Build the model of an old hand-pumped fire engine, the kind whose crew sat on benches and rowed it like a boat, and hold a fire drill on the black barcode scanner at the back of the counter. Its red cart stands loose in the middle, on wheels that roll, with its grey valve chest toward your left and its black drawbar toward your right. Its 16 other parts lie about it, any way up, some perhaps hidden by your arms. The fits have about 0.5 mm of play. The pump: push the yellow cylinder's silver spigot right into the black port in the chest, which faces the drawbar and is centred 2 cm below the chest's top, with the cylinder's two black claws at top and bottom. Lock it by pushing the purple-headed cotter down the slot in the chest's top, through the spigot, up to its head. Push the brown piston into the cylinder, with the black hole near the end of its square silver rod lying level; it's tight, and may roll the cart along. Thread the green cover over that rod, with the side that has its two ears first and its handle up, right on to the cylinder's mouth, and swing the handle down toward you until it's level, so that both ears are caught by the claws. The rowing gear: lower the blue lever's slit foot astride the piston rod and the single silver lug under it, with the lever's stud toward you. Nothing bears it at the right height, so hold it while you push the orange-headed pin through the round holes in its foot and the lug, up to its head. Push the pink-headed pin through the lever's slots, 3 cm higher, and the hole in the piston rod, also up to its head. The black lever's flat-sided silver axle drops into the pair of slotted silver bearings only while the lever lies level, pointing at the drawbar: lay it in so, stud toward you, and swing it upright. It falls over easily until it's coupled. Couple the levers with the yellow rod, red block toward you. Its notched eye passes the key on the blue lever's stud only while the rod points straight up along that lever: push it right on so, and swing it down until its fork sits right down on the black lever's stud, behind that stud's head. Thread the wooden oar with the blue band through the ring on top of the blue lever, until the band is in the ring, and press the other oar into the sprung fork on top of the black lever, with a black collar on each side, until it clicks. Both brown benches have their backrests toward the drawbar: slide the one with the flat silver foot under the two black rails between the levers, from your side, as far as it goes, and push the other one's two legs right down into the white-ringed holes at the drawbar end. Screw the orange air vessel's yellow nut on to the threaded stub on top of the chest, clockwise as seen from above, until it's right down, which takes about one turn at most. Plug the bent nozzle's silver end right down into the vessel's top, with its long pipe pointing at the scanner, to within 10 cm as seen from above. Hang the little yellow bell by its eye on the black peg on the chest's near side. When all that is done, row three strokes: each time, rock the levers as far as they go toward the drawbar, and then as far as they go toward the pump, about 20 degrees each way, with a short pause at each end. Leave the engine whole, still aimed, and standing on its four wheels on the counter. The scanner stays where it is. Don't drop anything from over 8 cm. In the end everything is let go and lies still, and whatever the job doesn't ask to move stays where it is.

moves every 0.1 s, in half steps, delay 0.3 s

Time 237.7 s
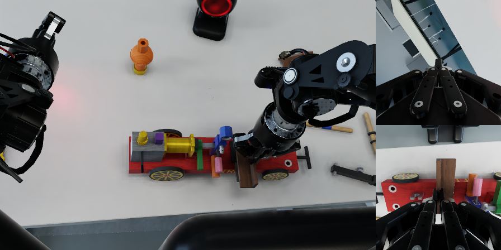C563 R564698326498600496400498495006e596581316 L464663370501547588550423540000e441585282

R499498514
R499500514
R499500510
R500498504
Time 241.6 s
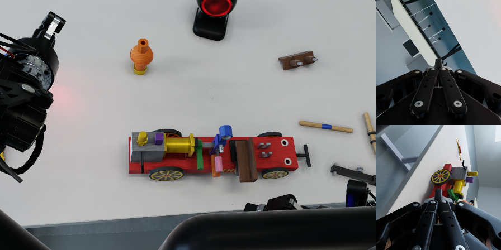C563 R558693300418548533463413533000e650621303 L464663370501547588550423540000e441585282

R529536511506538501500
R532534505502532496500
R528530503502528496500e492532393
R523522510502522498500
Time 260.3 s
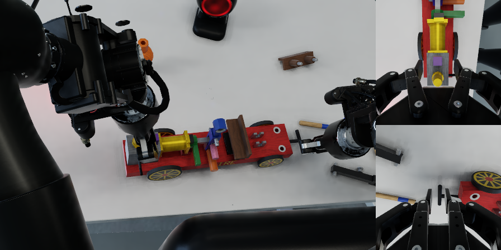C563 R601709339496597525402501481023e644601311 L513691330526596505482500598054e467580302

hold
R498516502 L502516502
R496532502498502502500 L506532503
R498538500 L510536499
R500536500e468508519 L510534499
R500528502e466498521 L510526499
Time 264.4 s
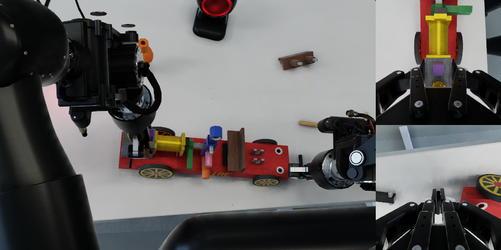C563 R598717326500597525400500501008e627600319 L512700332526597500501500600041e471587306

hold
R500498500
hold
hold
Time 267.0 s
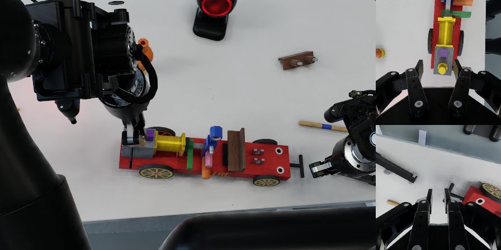C563 R606702325509599513408513464022e620580315 L508681335524596512493490599053e466572296

R551508515470434481505 L453420546542476498500
R549520513471442483500 L439440554542474498500
R546528506471448487500 L434456556542474498500
R540536502477462490500 L428476557543474496500
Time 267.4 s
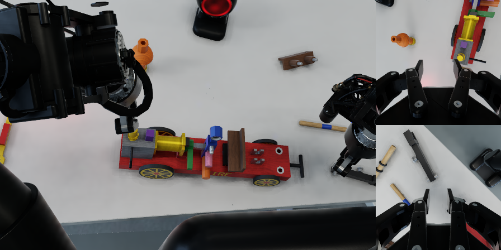C563 R616699329521598502440514421031e615577315 L501666341519591538480466592053e459565285

R536542499481472492500 L426490557541476494500
R525546494488484497500 L421508553537478493500e475538512
R517546494 L420514555535480493500e480544522
R509530491 L425522549529482495500
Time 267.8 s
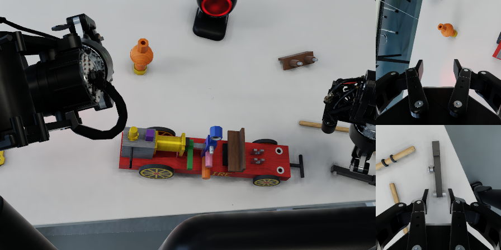C563 R624705331530595493471502404032e611584318 L487658354511573568464439571053e451567279

R505512494 L430528544522486496500
R502504496 L440532534516490498500
L449530529512492499500
R502502496 L473522513504496498500
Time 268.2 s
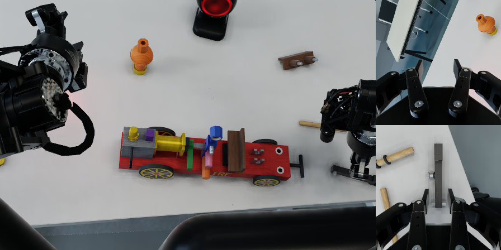C563 R627711330531595492475500403032e611590320 L473659366504553585453426548053e447575282

R500502496 L492510503e492514499
Le492508495
hold
hold
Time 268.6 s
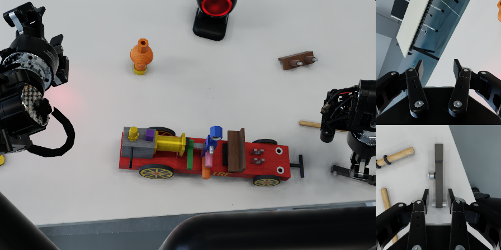C563 R627711330531595492475500403032e611590320 L465663370501547588450424541053e445581286

hold
hold
hold
R506516499
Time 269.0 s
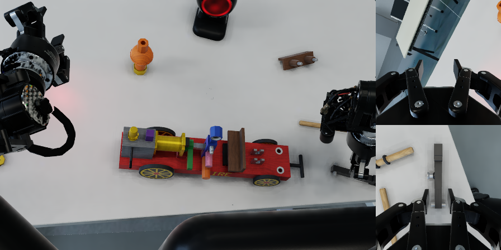C563 R627711330531595491475499403032e611591320 L465663370501547588450424541053e445582285

R510530497
R512536497
R510534497
R508526499
R506518499
R504508500502500500467
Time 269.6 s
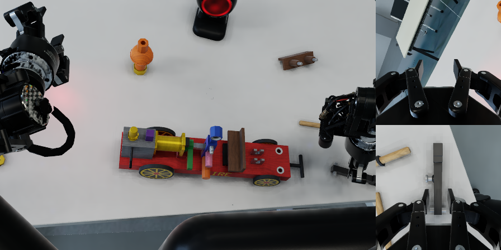C563 R629717330531595491475499403032e611595321 L465663370501547588450424541053e445582285

R502502500502500500467
R500500500500502500480
R500500502500502500487
R500500502500502500487
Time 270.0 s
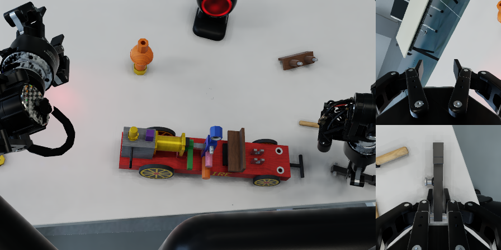C563 R630720329531595492475500403017e611598322 L465663370501547588450424541053e445582285

R502500502500500500487
R502488502
R502478500
R500462502
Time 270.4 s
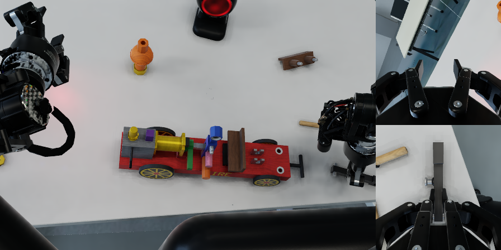C563 R630720329531595492475500403013e612598322 L465663370501547588450424541053e445582285

R500454504
R499468508e513472493
R501486506e512488497
hold
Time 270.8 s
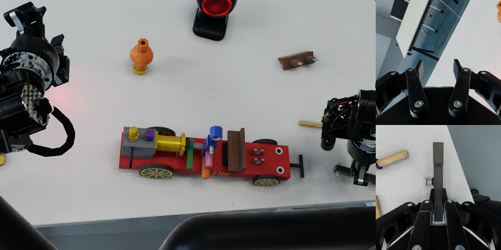C563 R630715329531595491475499403013e612594321 L465663370501547588450424541053e445582285

hold
hold
hold
R489480507504502502490 L531498495501502490500
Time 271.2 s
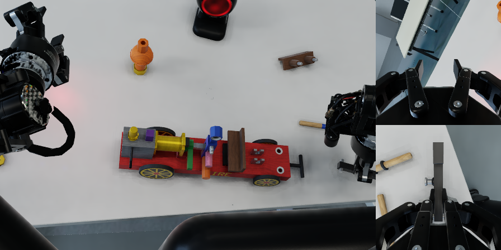C563 R630713329531595492475499403013e613591320 L465663370501547588450424541053e445582285

R481460510506504505490 L559496488500504480500
R456452524511510511490 L586494482497508466500
R434454534516516518490 L596494479498510458500
R426456539522520524490 L599494477495512451490
R428456537522522526490 L597498477489514447490e483524490
R430456536521524530490 L592496479487516445484e485526493
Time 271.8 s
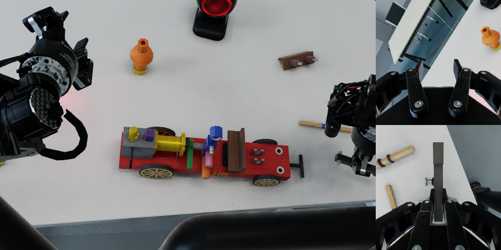C563 R624706332525597495470503405013e615584318 L478662368513546588439434543053e444583285

R432458536521526532490 L586498478485514444490
R435460532519528534490 L586498480481514448486
R435460532519526536490 L592496479481516450490
R437460532517526536490 L592496479480516456494
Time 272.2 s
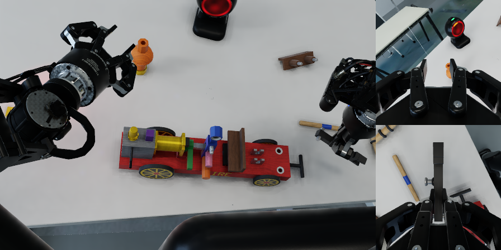C563 R609697339506600507453509412013e620577314 L499660364540541582424465555038e442587284

R439462530514528538490 L592500479480516462500
R439464530514526540490 L584500488485512472500
R441464527512526541490 L577504493488510481500
R443466525508526541490 L560510506493506489500
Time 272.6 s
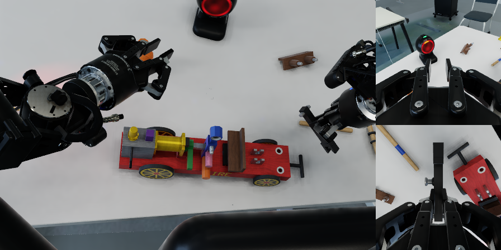C563 R595690345483596521435505424013e628574310 L517659360562534571424501566027e443592288

R443466525506526541490 L546514518
R441468527504524543490 L525510514
R441468525502522544490e532536499 L512504503
R443468525502520544490e528540503
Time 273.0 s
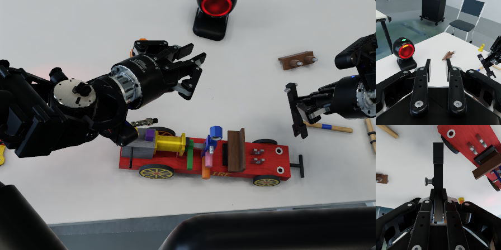C563 R582681352460585534423489437013e636576307 L530659360569531565429514569027e447596294

R445470527500520544490
R441470527498516542490
R439468528498514542490
R433466528496512542490
